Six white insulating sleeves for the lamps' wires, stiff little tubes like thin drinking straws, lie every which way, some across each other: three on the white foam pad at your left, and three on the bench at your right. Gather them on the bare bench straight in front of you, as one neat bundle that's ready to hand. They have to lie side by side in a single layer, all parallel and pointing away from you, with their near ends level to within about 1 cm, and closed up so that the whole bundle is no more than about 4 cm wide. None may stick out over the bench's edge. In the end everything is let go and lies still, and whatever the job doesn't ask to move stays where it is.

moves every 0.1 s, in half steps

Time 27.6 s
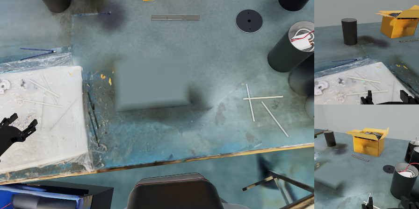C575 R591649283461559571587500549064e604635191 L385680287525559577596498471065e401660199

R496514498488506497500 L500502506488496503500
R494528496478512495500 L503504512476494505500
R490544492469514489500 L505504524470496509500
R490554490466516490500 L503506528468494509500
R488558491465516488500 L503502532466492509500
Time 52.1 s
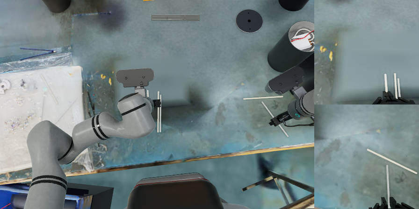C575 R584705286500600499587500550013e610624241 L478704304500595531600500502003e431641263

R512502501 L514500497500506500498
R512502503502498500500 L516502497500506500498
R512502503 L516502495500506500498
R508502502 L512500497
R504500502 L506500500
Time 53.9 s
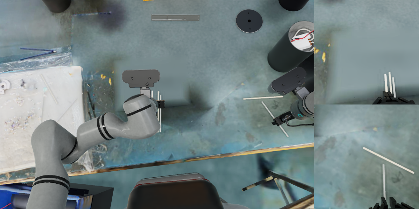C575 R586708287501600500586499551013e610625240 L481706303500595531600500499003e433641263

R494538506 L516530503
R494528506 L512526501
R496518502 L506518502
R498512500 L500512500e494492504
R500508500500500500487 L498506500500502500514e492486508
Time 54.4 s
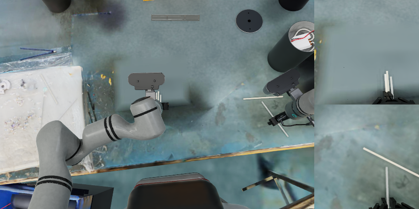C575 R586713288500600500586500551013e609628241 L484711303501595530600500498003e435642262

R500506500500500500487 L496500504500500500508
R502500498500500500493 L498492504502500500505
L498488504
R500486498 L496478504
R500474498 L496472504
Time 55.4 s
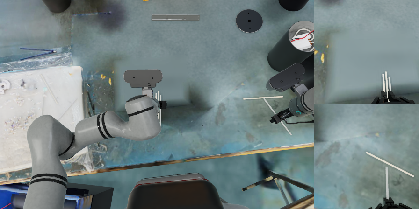C575 R584704288500600500586500551004e610624243 L482702303501595531600500498010e432637265

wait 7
R476498501500506500497 L476496503498494500504
R454494504500510500497 L452492506496488500500
R432494509500508502497 L432492509494486500500
R428494509500508500497 L426490509494488498500
R426492509500508500497 L424490511496488498500
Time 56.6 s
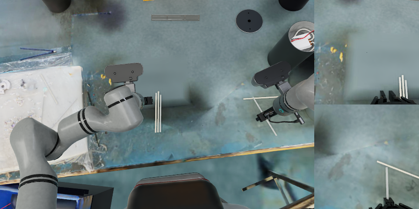C575 R573702289500600500591500542003e606625249 L471700304499596528600499505014e425636264

R426492509500508502497 L424492511496488500500
R426494509500508502497 L424492509496488500500
R428494507500506500497 L424492509496488500500
R426494507502506500497 L424494509496488500500
R424496507502508500497 L424496509496488498500e461504480
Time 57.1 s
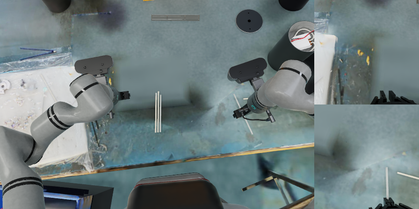C575 R554700290500600500595500532003e596628261 L451698307498597524599499515014e412634260

R426498507500506500497 L424496509496488498500e465504480
R426498509500506500497 L422500507494486500500
R426500509500508500497 L424500507494486500500
R426500507500508502497 L428498509496488498500
R428502505500508502497 L428500509496488498500
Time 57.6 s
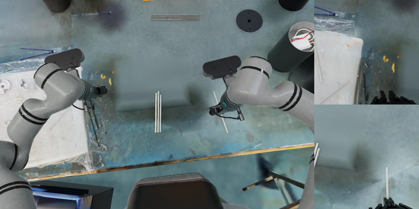C575 R538700292500600500597500525003e583630270 L435697310496598520597499524014e404633256

R426504505500510500497 L424502509496488498500
R426504505500508500497 L426504509496488500500
R426504505500508500497 L426506509496488500500
R426506507500510500497 L428506509496488498500
R426506505500508500497 L426506507496486498500
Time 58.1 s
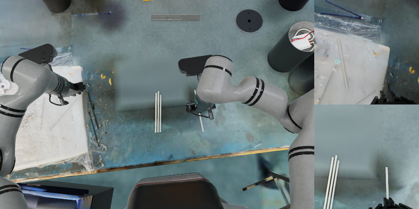C575 R519701294500600500599500514003e566631277 L415698312495599516594499535014e398630253

R426508505500508500497 L428508509496488498500
R424510505500508500497 L428510509496488500500
R426510505500508502497 L430508509498488500500
R454504502 L460502508500494500500
R464504502500504500497 L466502507498494498500
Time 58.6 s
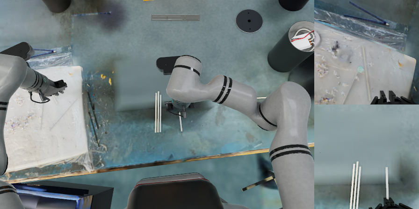C575 R504703295500600500600500507003e552631278 L400700314495599512591499542014e396627253

R462506506500508498497 L466506507498494498500
R456506504500506500497 L462504508498492500500e508496510
R466506502502504500497 L472502507498494500500
R474504501502504500497 L480504505
R482502501 L490504504500498500500
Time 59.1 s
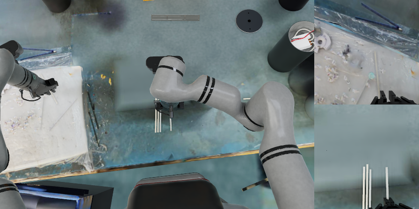C575 R497704296500600500600500502003e545630278 L392701315495599510588500547014e398625255

R486502503500502500497 L490502502500496500500
R486502503 L488502503
R484502503500502502497 L488502505498498500500
R484502501500504502497 L488500505
R486504501 L490500504500498500500
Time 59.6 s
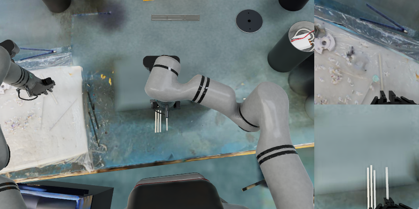C575 R494704296500600500600500499003e542630278 L389702315495599509587500549014e399624256

R486502503 L490502502
R490502502 L492500502500498500500
R494500500 L498498504
hold
hold
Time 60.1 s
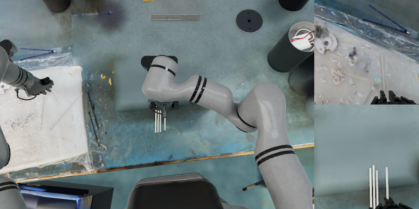C575 R492705296500600500600500499003e540630278 L388702316495599509587500550014e400623257

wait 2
R492516500 L498520504500496500500
R488530499 L496540508500494500500
R492532496 L500540506498496500500
R496528498 L502530506500496500500
R500518500 L502518504
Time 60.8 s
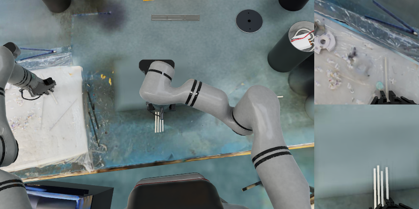C575 R490710296500600500600500499003e539632276 L387708317494599509585500553014e403625259

R500512498 L502516500
R500506500500502500514 L500512496498500500486
R502504500500502500507 L500508496498500500487
R502498502 L504506498500500500494
R502492500 L504502500
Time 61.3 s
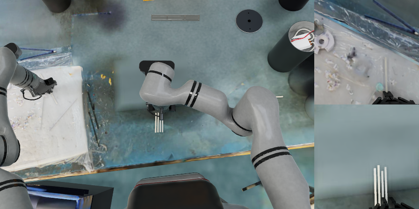C575 R490711296500600500600500498011e539632276 L387710318494599510584500554003e403625259

R502480500e502478508 L502492496
R502472500e502474510 L500478494
R504464502 L504458496
R512464495 L508444496
R510478496 L506464498
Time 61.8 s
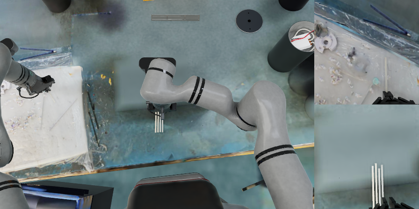C575 R491704295499600500600501498011e540628278 L389702317494599509584500554003e401623258

R506492500 L500488498
hold
hold
hold
hold
hold
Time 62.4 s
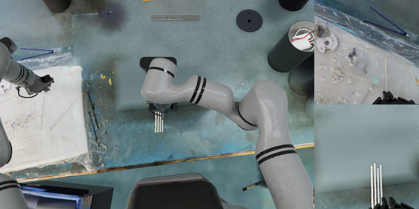C575 R491703295500600500600500498011e542628278 L389701317494599509584500554003e401623258

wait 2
R514498501500510500504 L516498495500504498498
R528496503500520500500 L532498493500508498498
R548494508500528498500 L549498486498512500498
R561492511500530498500 L563498481498512500498
R567492513500530500500 L571498479498514500498
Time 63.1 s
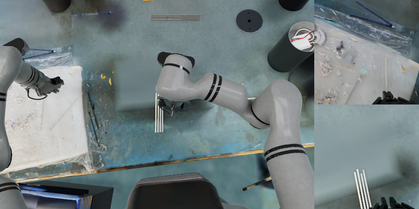C575 R501702296500600500597500478013e549629279 L400699315495599510588500547003e399626256

R567492511500532500500 L569500479498514500498
R567492511500532500500 L569500479500514500498
R567492511500530500500 L569500479500512500498
R567494511500530500500 L569502479498512500498
R566496509500532498500 L571502481498514500498
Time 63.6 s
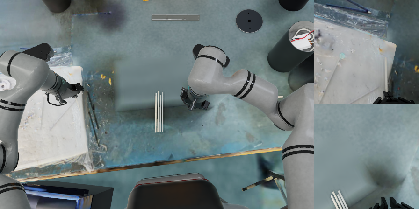C575 R517700299500600500587500451013e564630277 L417698310496599510593500538003e401630255

R566498509500532498500 L573500483500516500498
R566498509500530500500 L573500483500514500498
R566500509500532500500 L573502483500514500498
R566502509500532500500 L573504483500514500498
R566502509500530500500 L573504483500514500498
